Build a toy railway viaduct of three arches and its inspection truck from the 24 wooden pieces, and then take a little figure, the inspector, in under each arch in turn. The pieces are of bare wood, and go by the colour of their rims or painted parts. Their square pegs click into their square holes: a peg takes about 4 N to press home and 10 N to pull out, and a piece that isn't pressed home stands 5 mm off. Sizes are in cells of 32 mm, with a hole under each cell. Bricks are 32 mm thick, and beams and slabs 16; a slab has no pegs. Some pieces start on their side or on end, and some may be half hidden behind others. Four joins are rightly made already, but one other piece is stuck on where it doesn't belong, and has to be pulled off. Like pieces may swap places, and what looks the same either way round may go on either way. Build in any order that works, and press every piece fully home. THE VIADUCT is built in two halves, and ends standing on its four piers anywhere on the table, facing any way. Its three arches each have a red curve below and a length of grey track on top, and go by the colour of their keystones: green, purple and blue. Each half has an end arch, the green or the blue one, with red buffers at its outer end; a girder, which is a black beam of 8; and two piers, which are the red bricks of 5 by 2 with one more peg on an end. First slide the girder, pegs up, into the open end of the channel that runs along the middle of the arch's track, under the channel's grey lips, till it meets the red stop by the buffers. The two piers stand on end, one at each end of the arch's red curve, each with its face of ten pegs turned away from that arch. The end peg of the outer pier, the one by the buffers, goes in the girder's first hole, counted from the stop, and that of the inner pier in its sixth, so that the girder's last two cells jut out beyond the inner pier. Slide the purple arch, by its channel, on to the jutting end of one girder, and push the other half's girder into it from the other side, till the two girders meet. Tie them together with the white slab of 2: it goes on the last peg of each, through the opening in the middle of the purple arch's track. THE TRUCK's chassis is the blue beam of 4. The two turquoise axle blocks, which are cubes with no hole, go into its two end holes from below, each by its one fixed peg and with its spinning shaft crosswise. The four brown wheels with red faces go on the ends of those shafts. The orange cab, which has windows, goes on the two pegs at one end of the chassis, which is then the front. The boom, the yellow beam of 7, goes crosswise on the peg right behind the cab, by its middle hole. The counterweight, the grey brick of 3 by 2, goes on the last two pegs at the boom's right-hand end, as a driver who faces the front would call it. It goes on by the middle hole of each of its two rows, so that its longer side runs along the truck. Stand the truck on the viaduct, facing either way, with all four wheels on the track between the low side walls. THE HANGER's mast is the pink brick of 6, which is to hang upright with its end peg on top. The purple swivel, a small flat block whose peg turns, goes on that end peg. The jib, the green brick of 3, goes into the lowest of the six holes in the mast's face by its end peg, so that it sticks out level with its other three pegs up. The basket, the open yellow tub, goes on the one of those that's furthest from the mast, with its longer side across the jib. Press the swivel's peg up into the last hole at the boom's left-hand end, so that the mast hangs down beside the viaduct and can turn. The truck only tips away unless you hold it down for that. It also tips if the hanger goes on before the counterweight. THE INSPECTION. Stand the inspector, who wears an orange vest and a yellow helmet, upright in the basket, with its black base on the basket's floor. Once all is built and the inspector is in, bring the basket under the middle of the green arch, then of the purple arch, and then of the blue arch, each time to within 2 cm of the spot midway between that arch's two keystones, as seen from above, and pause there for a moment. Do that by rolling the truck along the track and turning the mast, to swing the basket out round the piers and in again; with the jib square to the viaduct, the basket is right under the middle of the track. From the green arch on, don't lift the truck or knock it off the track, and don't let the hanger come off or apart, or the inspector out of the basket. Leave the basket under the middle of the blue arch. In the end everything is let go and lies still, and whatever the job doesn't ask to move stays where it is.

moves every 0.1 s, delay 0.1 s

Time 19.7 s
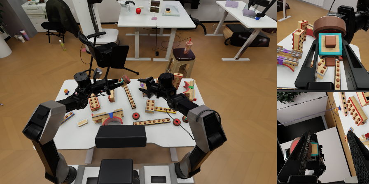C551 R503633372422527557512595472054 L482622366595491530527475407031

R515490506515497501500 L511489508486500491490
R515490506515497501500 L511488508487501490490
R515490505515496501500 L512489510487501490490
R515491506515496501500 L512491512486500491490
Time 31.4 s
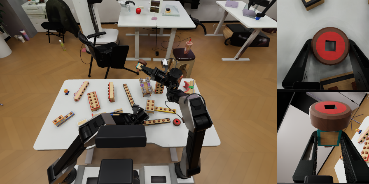C551 R506614386412480544504588548031 L499701356508571570599500488051

L499501501500500500460
hold
hold
hold
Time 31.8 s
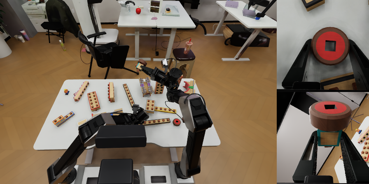C551 R506614386412480544504588548031 L499701356508571570599500488051

hold
L500492501
L500483501
L499473507501498495490
L500465513502496490490
L497466518503493485490
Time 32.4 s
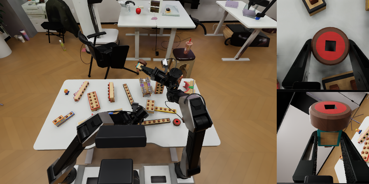C551 R506614386412480544504588548031 L499695358509571570599498489051

L496471519503493483490
R502500490497503503490 L495474514503493483490
R504499480494505505490 L495474510503493483490
R504502468491507508490 L497472503503495482490
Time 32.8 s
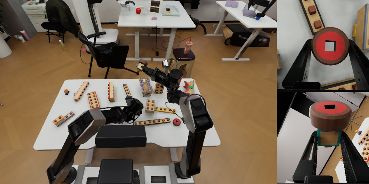C551 R507615385415479548503589545031 L497684364517564574597476498051

R504504463490509510490 L497470499503495482490
R501515466488510510490 L497469497503495482490
R498522472488510509490 L499469497503496482490
R495527478487509509490 L500468499503498482490
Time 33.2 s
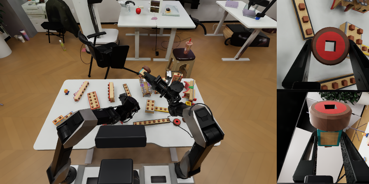C551 R510617374426477564497595531031 L496673364527555579588452504051

R494529481487509509490 L500466500503498481490
R494529482487509509490 L499464502503498481490
R494530482487509509490 L499464502504499481490
R493530482487509508490 L496464502504499481490
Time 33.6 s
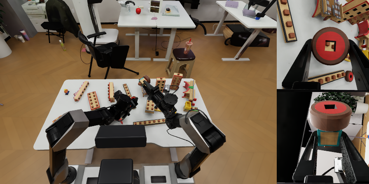C551 R509628368441482579487598513031 L496661365538543582572431503051

R493531482487508508490 L493465500503499482490
R492530484487508509490 L482472496503498482490
R491529487488509508490 L475479492503497482490
R491520491492504504490 L480490493501497490490
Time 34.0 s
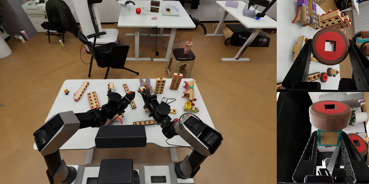C551 R509639363456491589475597498031 L492649364546528585552414500051

R489517495493503504490 L494499496500499496490
R491516499493506505490 L503501499500500496490
R487518499493505504490 L505504499
R490512500495503503490 L504504499500499499490
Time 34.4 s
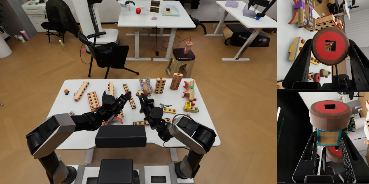C551 R505648362465499594468594489031 L489648363546524586545411501051

R491508500496502503490 L503501499
R493507501497502503490 L503500498
R492506501498502502490 L502500499
R493507501498502502490 L502499499
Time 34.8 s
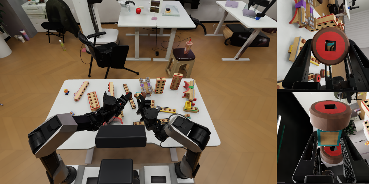C551 R503650362469502595464592486031 L489648363545523586544410501051

R493506500497501502490
R494506500497501502490
R494504500498502502490
R496503500
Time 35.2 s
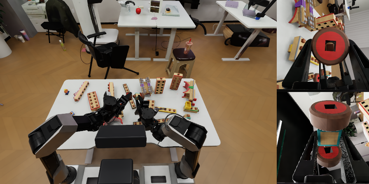C551 R501652363471505596461591484031 L490648363545523586544410501051

R497501499
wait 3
L502501501
L503502501499500499490
L505503502498500499490
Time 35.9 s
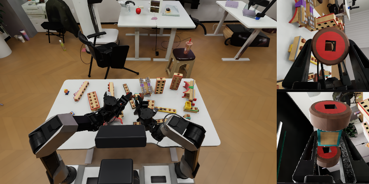C551 R501653362472505596461591483031 L490649363545523586544410501051

L506503502498500500490
L505502501
L504503501
L504503501499500500490
